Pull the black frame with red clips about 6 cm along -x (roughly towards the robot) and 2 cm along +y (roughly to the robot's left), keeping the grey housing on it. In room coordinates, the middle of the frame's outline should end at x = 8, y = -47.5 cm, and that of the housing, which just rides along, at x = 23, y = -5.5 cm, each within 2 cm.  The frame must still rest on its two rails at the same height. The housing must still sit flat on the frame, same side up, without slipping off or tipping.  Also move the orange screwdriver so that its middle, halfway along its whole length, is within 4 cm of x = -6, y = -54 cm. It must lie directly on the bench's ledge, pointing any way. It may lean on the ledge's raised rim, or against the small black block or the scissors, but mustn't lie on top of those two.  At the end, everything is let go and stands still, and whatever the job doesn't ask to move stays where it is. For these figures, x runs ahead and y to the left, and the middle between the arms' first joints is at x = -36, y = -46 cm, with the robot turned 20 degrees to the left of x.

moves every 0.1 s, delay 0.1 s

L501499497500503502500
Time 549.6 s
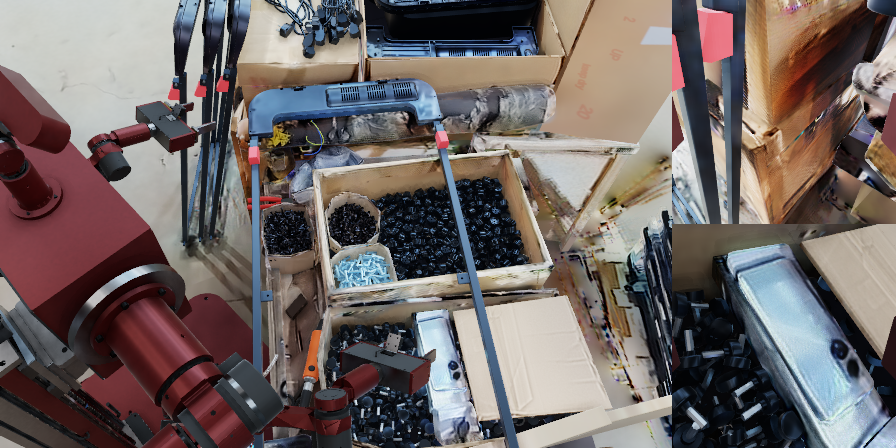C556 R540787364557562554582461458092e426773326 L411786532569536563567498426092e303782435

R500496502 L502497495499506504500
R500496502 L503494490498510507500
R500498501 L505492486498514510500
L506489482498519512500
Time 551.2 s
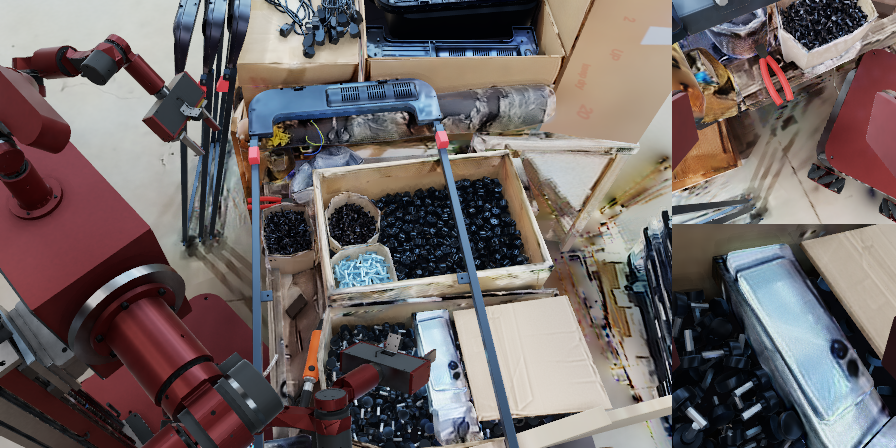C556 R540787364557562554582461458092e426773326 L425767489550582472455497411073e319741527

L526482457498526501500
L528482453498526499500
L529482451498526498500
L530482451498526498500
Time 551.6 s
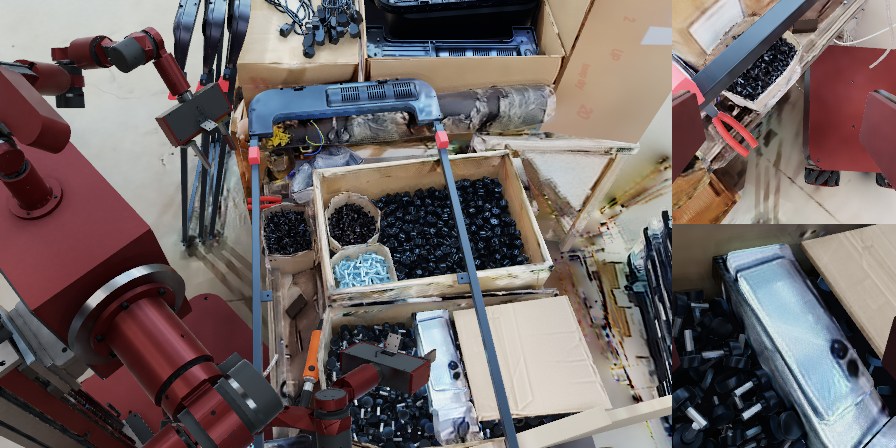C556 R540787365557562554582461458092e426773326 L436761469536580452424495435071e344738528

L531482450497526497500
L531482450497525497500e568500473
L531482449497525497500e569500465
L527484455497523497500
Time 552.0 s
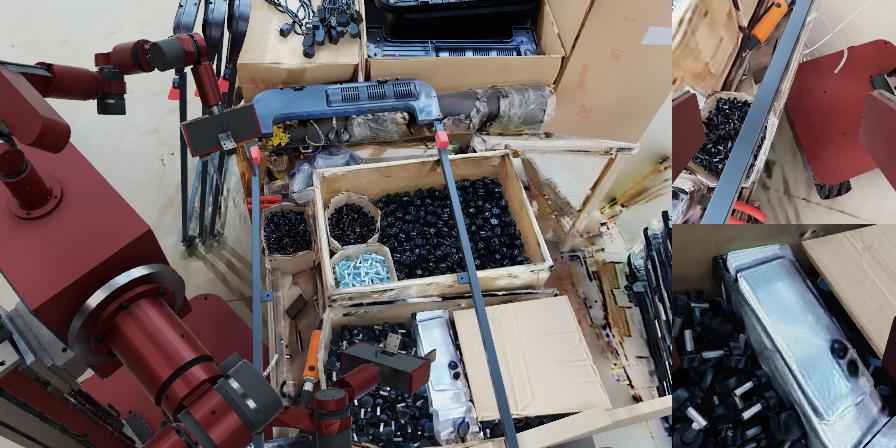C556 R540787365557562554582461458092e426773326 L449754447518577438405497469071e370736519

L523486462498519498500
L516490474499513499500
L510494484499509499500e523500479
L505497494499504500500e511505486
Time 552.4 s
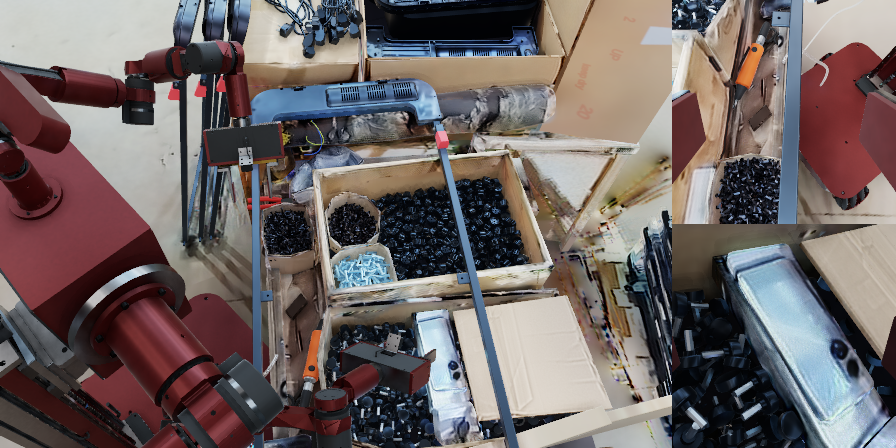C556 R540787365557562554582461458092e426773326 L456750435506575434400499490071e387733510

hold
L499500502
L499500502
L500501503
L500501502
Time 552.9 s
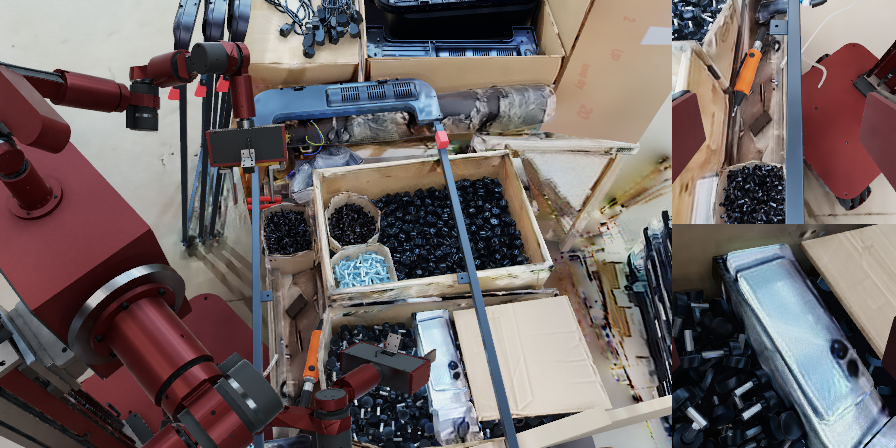C556 R540787365557562554582461458092e426773326 L457749433505574433400499491071e389734507

hold
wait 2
R496498504 L499507500502500500481
R493496508 L498514500504500500481
R487495513 L496528500507501500493
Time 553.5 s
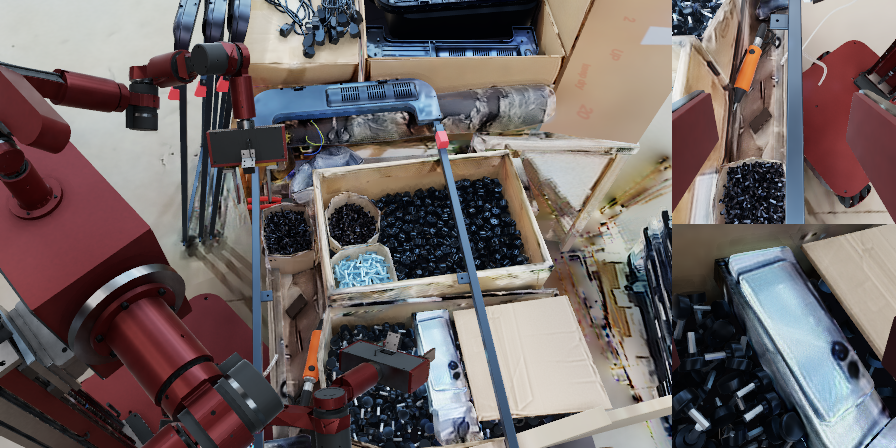C556 R539786366557562554582461458092e424772326 L456751434505576435400499491057e389735507

R482493517 L495538499509501501500e497522484
R480492518 L494544499509500501500e497529478
R481492518 L494545497509500501500
R485494514 L495538499507501501500
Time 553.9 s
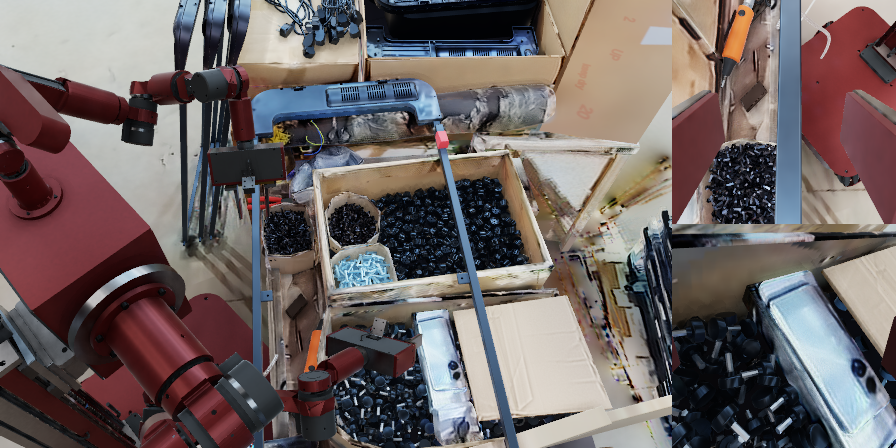C556 R532783372557562554582461458092e417768331 L455767434504583445400499491053e387743501

R489496510 L497529500505501501500e495523480
R495499505 L499525499e495526475
R498500501 L499523497
L499520499
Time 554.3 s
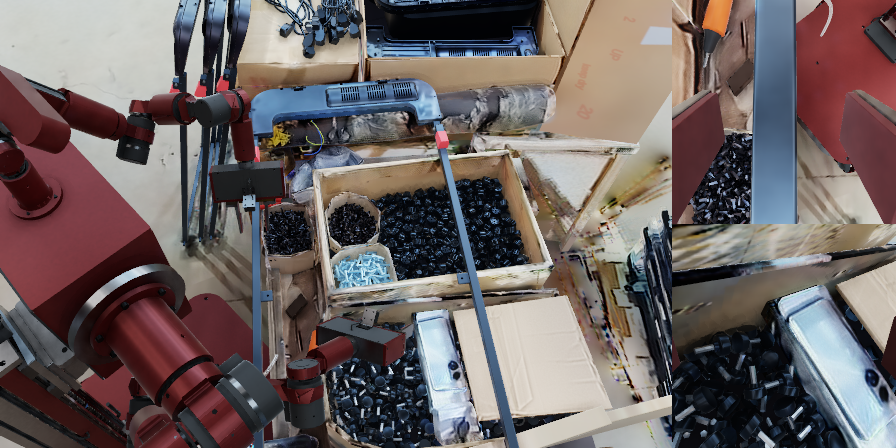C556 R528781376557562554582461458092e412764333 L453779434503587450400499492053e385751495

L500518500e493516485
L500510500e496513486
L500502498
L500500500500500500460
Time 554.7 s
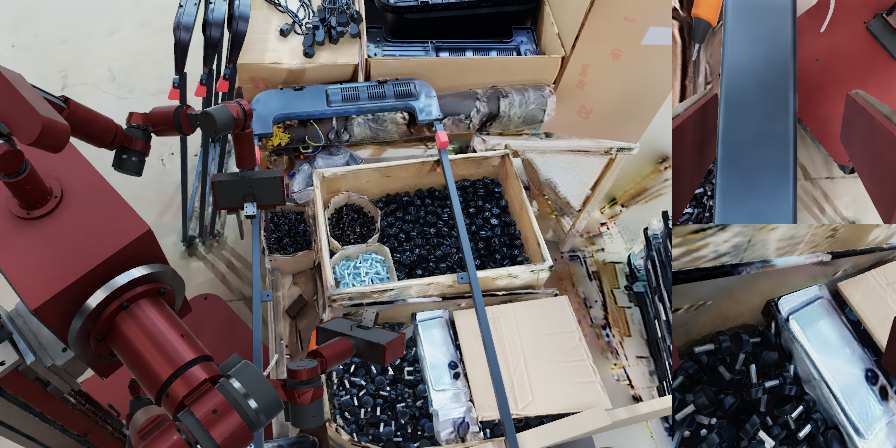C556 R528781376557562554582461458092e412764333 L453786434502587450400498492053e382756491

L500500500500500500460
L500500500500500500470
L500500500500500500482
L500500500500500500482
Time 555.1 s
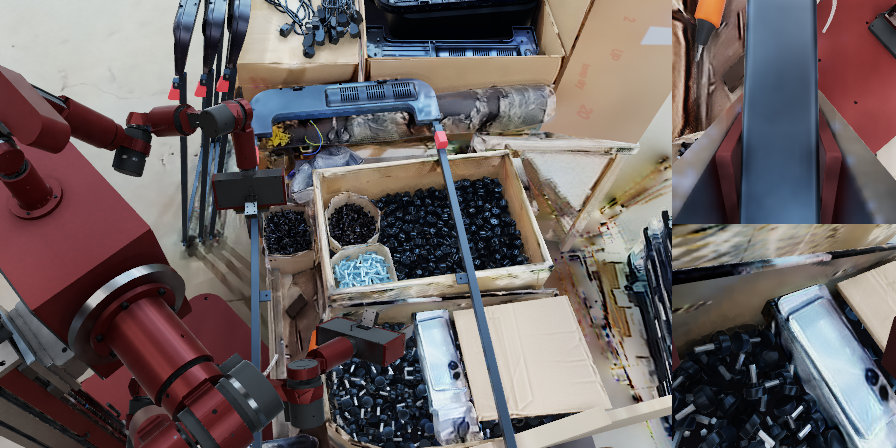C556 R528781376557562554582461458092e412764333 L453786434503587450400499492019e383756491

L500500500500500500482
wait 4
L494500499
L488500498
L481501497
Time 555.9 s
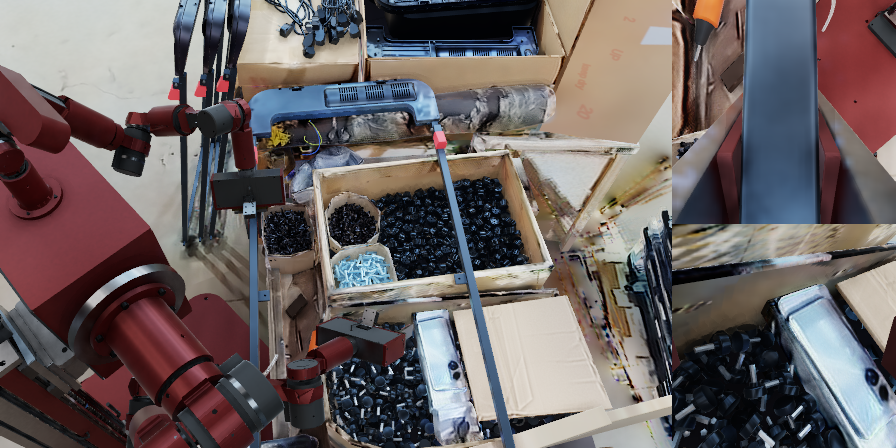C556 R528781376557562554582461458092e412764333 L452785434503587451400499493018e381757490

L477501497e485519488
L475501496e484521484
L475501496500500500490
L480500497
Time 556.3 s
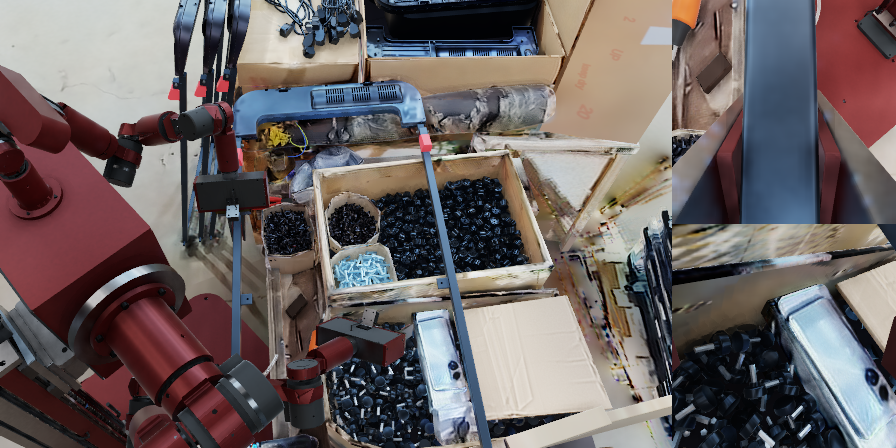C556 R528781376557562554582461458092e412764333 L440786432503587451400499493018e375763487

L485501498
L492501499e496508490
L498500499e500505490
hold
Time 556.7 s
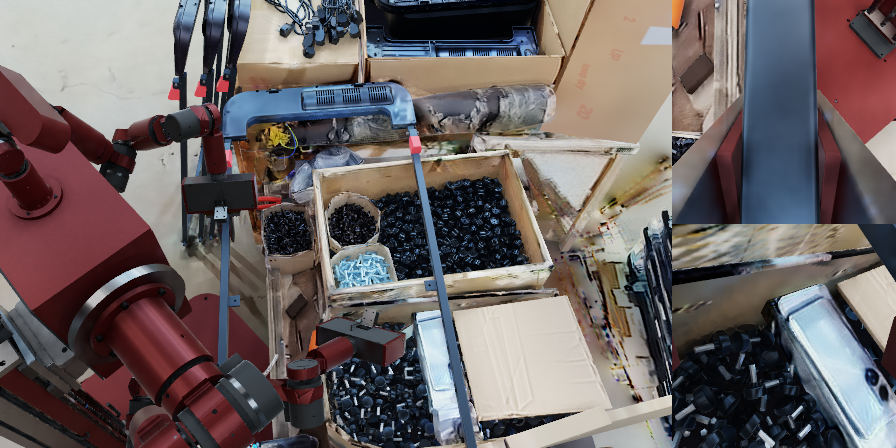C556 R528781376557562554582461458092e412764333 L437786432502587451400499493018e371766486

hold
hold
L500500500500500500535
L500500500500500500535
L500500500500501500521
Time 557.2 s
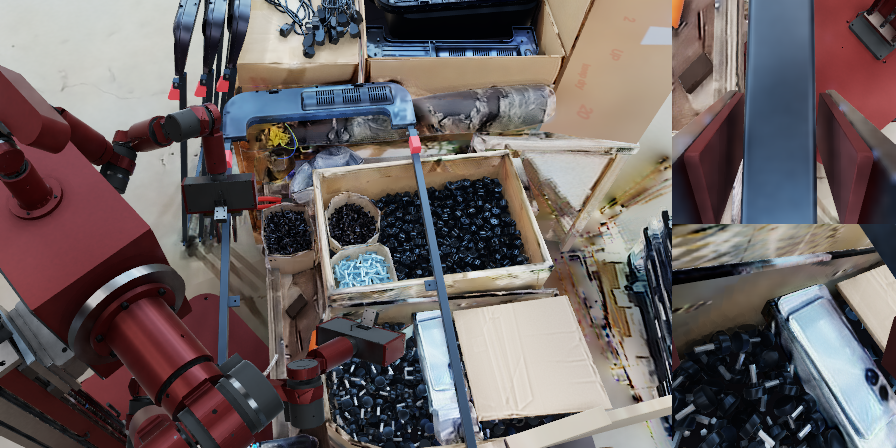C556 R528781376557562554582461458092e412764333 L436786432502587451400498492042e372766485

hold
hold
hold
L500492501500500500506
L500484500500500500506
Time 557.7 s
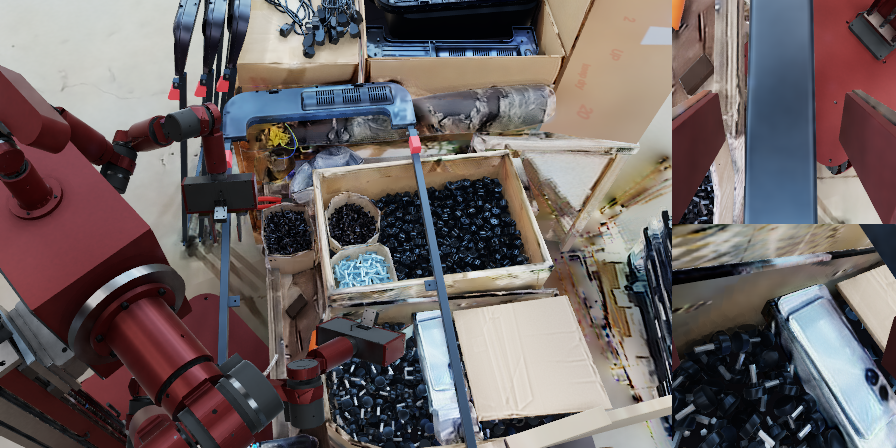C556 R528781376557562554582461458092e412764333 L436785432502587451400498493056e374765485

L505471497501500499500
L511461495502500498500e530486489
L533478485506500494500e535487477
L552499475510500491500
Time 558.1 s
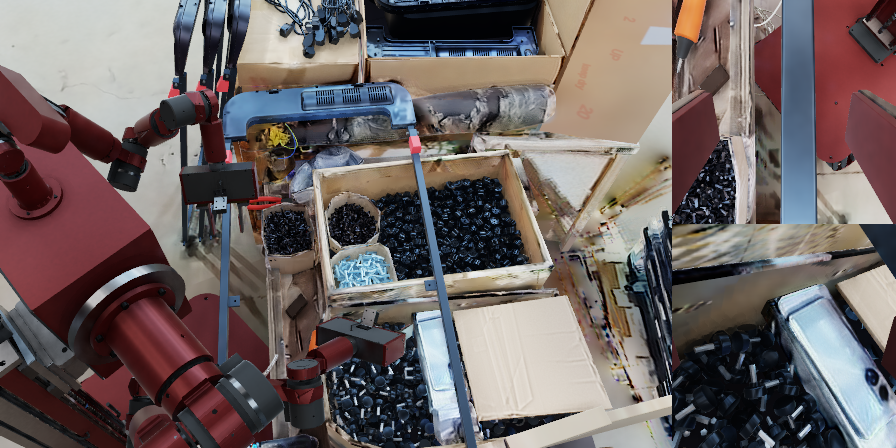C556 R528781376557562554582461458092e412764333 L441774430505588453400501492058e381762482

L555513470511500490500
L554520470510500490500e521498461
L541528473506501493500e510507458
L530532474503501496500
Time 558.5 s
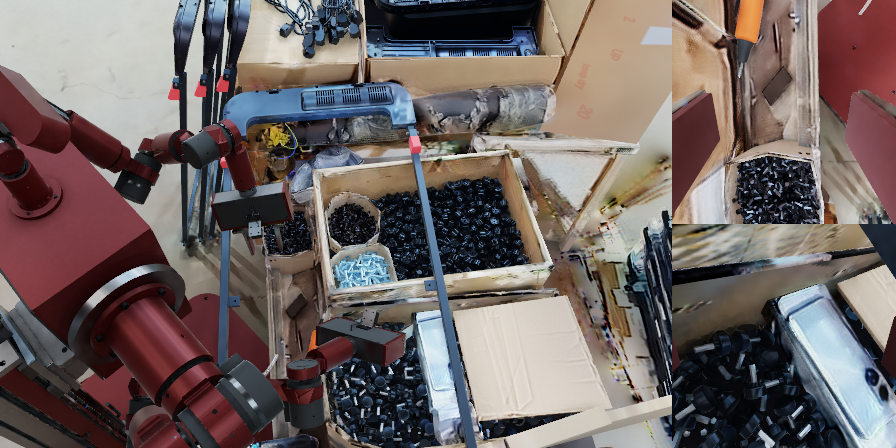C556 R528781376557562554582461458092e412764333 L465781416519592466402518494058e391759468

L520537477501501498500
L513540479e490516468
L509542480499501499500e486518462
L507543479498501499500
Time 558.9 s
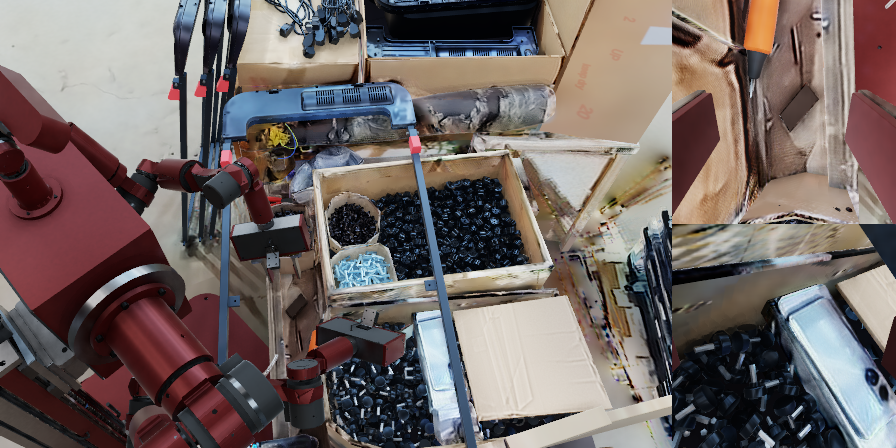C556 R528781376557562554582461458092e412764333 L471796409520593468402520496058e390763458

L506540477498502498500
L507538475499502497500e487511468
L507530472500501495500e486511459
L506523467500501494500
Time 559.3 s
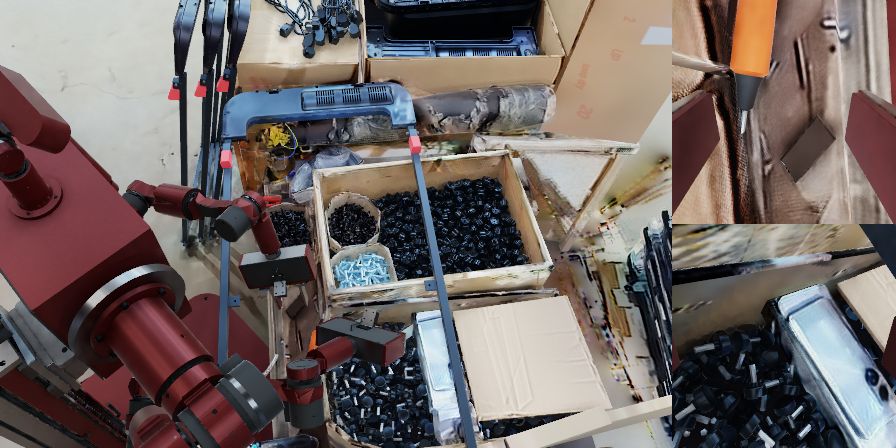C556 R528781376557562554582461458092e412764333 L475814399524591466403525498058e384769445

L507518466500502492500
L507514466500502491500e483507464
L505510473501501492500e483506461
L503508477500500495500
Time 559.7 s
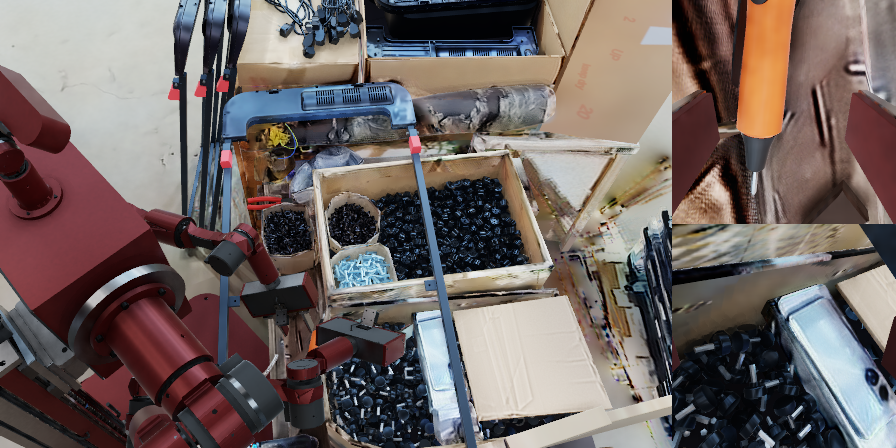C556 R528781376557562554582461458092e412764333 L478819386533588466407535501058e379771434

L501505488
L500501497e497500492
Le497500493
hold
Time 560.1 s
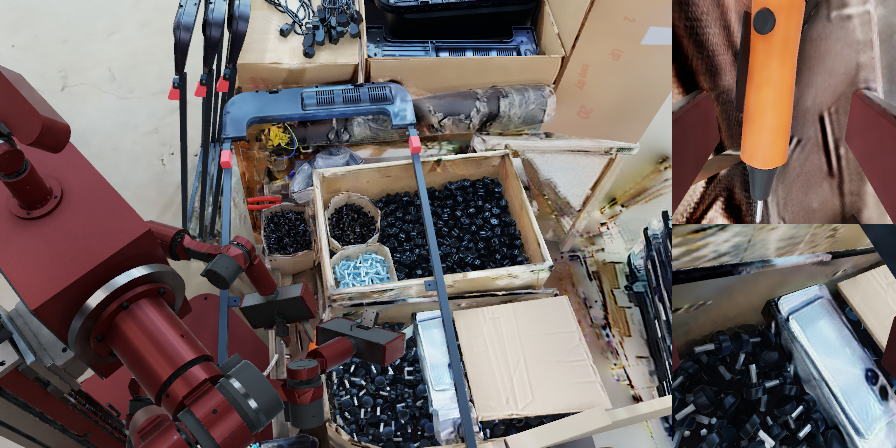C556 R528781376557562554582461458092e412764333 L479820382536587466408539501058e376772428

hold
hold
L502504502502501498500
L503508503503503496500
L505512505505504495500e493501487
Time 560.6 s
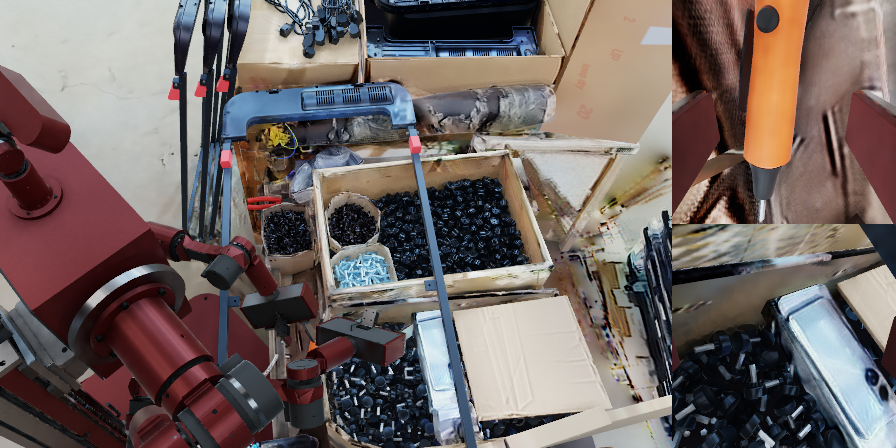C556 R528781376557562554582461458092e412764333 L480821382538586466409541502058e376772427

L507516507506505494500e491501482
L506516503505504495500
L506515503505503495500
L505513502504502496500e495499486
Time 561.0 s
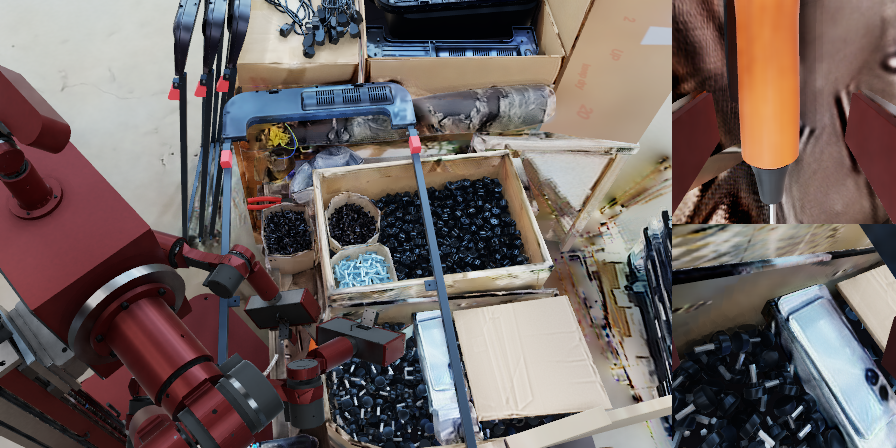C556 R528781376557562554582461458092e412764333 L483827384544585471413548512058e373772423

L504512500502501498500e495497479
L503511496
L503510496500500499500
L502506498e499497489
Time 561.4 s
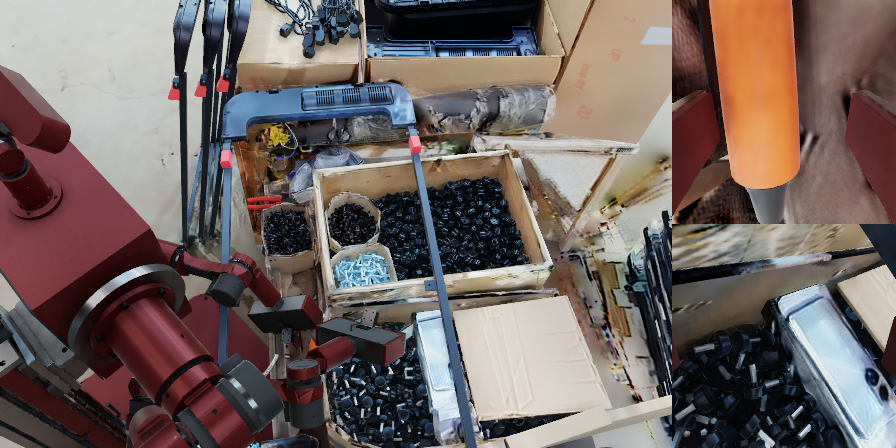C556 R528781376557562554582461458092e412764333 L484832384545585473415550515058e372772419

Le499497489
hold
hold
hold
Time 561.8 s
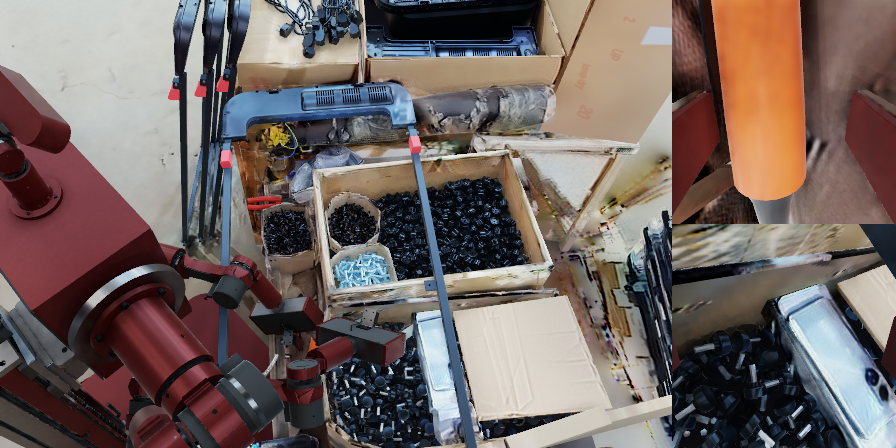C556 R528781376557562554582461458092e412764333 L485832384546584473415551515058e372771416

L499501501501499501500
L497502501
L494500501501499503500
L491498502501500505500e500494484
L490497502501500505492e500493482
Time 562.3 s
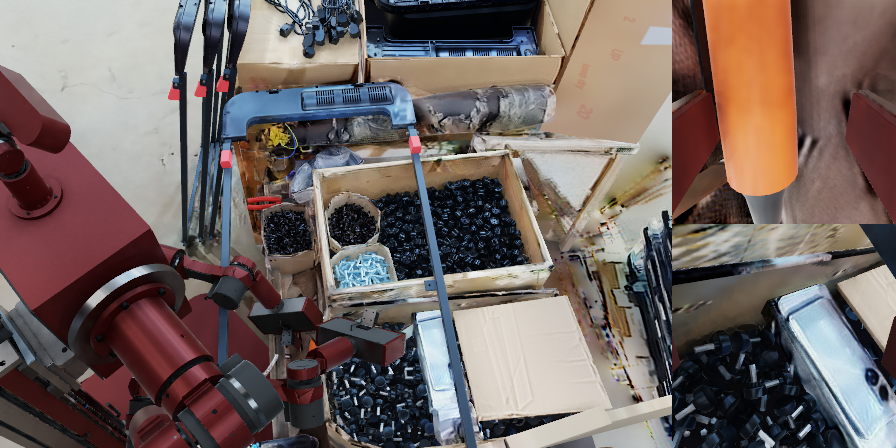C556 R528781376557562554582461458092e412764333 L483832385544586474414548515059e372770415

L489497500500499505491
L489497501500500506492
L489498502501500506494
L490498502501499505493e501494489
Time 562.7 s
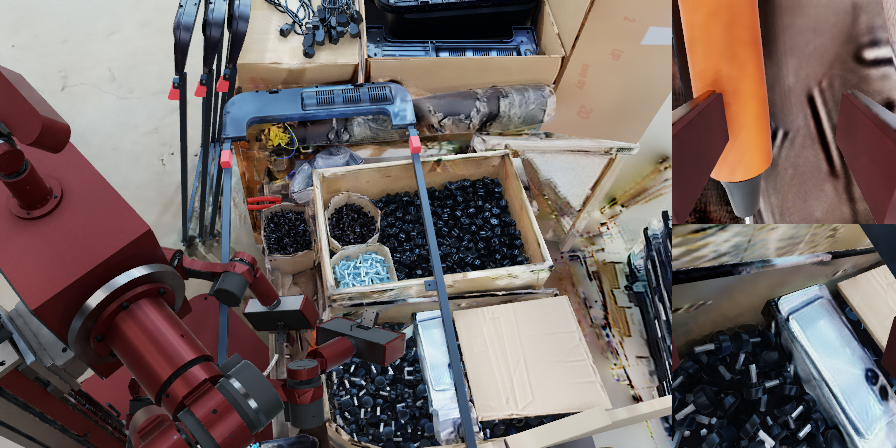C556 R528781376557562554582461458092e412764333 L478831385536590475410540515048e373768410

L491498502501500505495e501494488
L494497501501500504500
L497496500
L500494500500500499508
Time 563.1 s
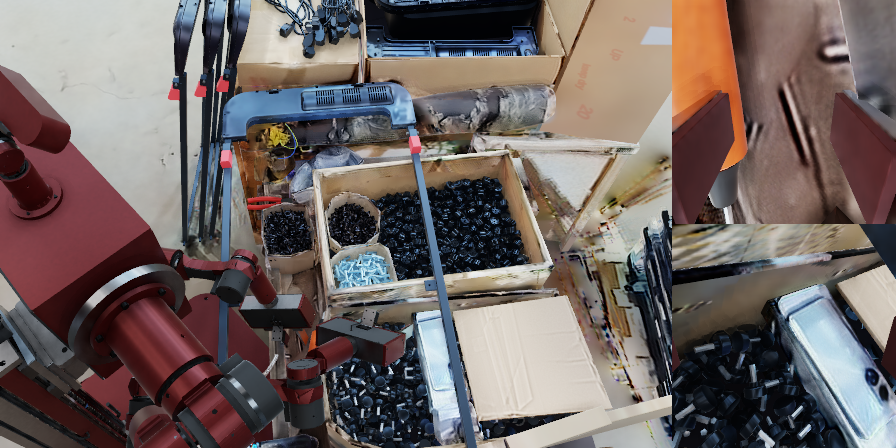C556 R528781376557562554582461458092e412764333 L475831386531592476408535516044e373767408

L502492501499500497508
L509495504502498495511
L515500507505497494509e499498494
L510500504503499496500e500497494
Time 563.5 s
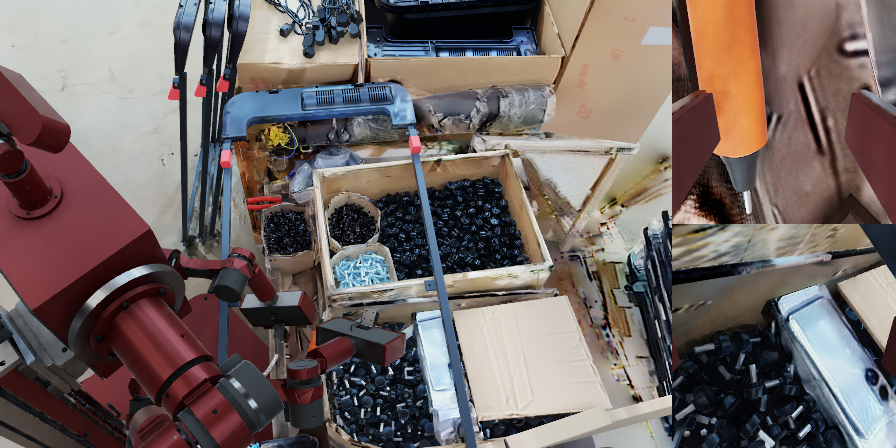C556 R528781376557562554582461458092e412764333 L478829387536591479409540515059e372767407

L501501501
hold
hold
hold
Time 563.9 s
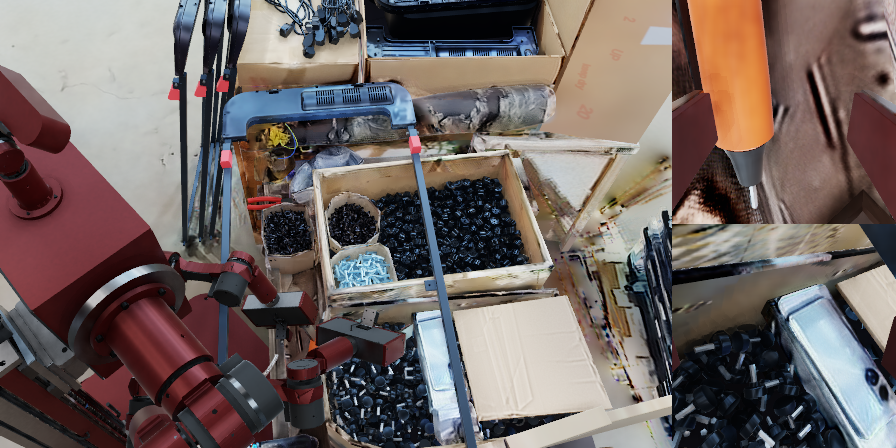C556 R528781376557562554582461458092e412764333 L479829388538590480410541515060e372767406

L502500497499500499485
L503500493497501497485
L504500490495502496494
L505501489495502495500
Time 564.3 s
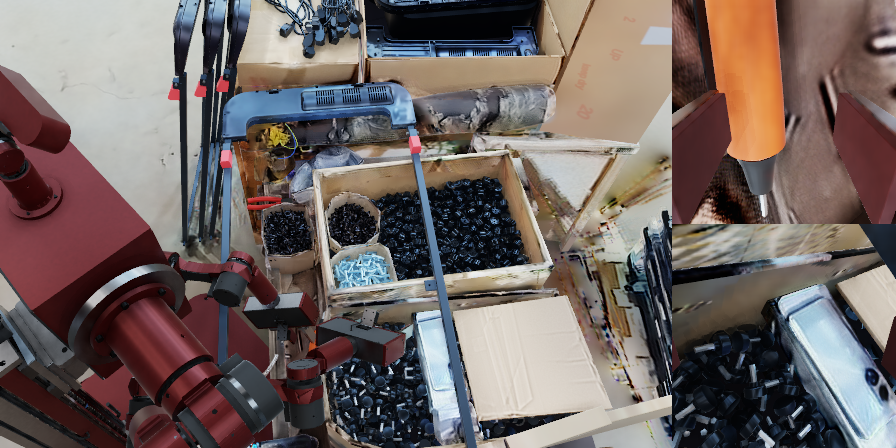C556 R528781376557562554582461458092e412764333 L481828386541588477412545515047e371767406

L506501488495503494500
L505501488494503494500
L505502490495502495500e497500497
L505503491496501496500e499499497
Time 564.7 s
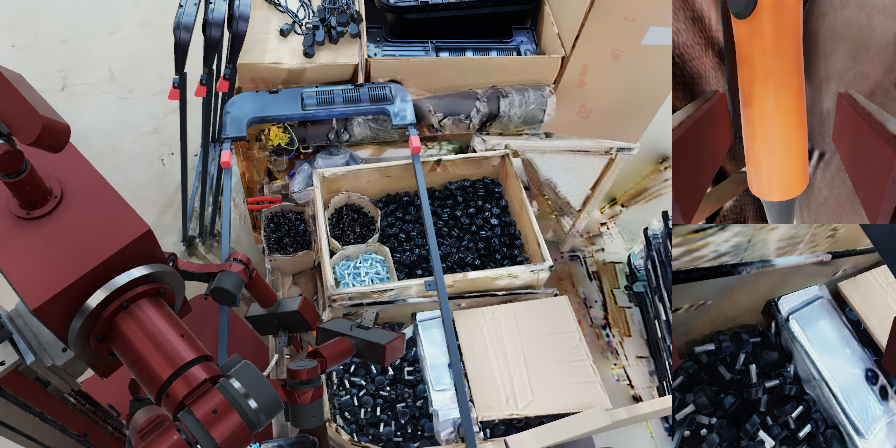C556 R528781376557562554582461458092e412764333 L483829381547582468417553515046e369769407

L506504493497501498500
L506506495
L506506497499500499500
L506505497
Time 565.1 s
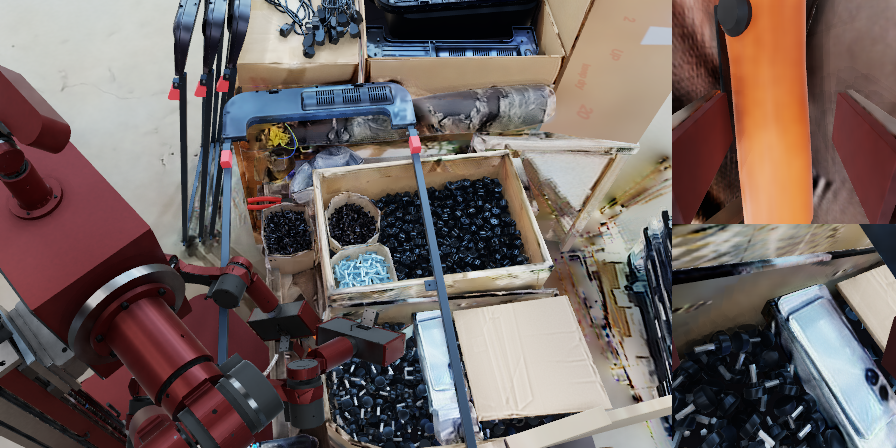C556 R528781376557562554582461458092e412764333 L485831378549580465418556514046e369769407

L503504498
hold
L499501500
L500500500
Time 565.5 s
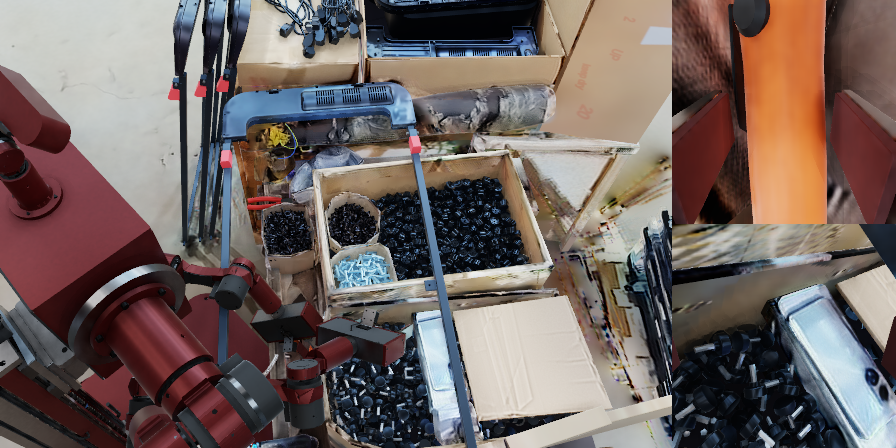C556 R528781376557562554582461458092e412764333 L486830378550579464419557513044e370768407

L500500500
L501493501
L500497500
hold
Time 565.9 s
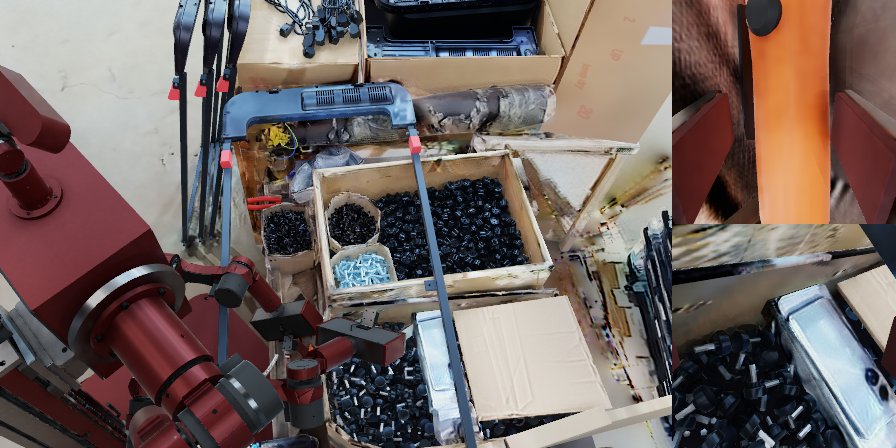C556 R528781376557562554582461458092e412764333 L486830378550579464419557513045e370768406

hold
Le499494487
hold
hold
hold
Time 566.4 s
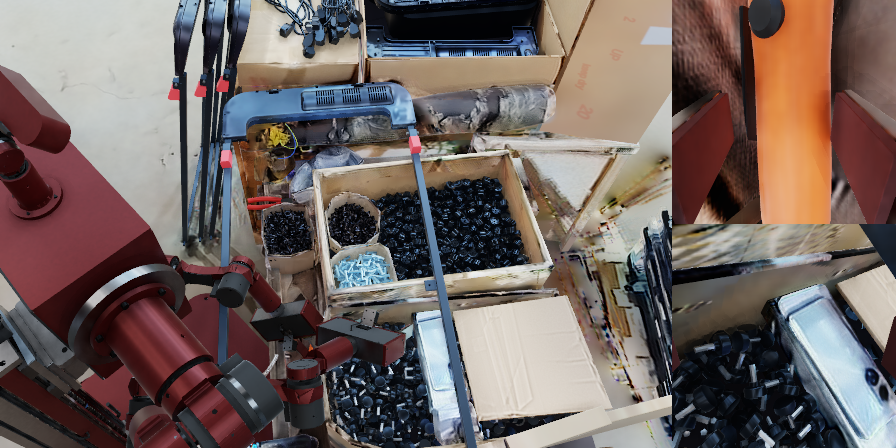C556 R528781376557562554582461458092e412764333 L486830377550579464419557513045e370767404

hold
hold
L499501504501499500500
L499502508503498501500
